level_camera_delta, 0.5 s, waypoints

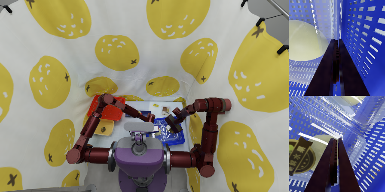R 214 1215 426, -24 97 11, -57 -23 79, 0. L 41 1229 377, 8 99 14, -99 10 -13, 0. Camera 1310, -1 84 54, 100 1 0

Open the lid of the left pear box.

L503475500500500499500
